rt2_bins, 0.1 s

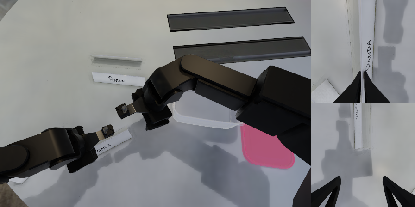R 423 28 85, -18 36 -92, 90 44 0, 69. L 336 192 48, 10 -5 -99, -89 -46 -7, 5. Camera 271 2 562, 39 -2 -92, -1 -100 2

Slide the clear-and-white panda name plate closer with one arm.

0 128 128 128 128 128 128 76 128 128 128 128 128 128 139
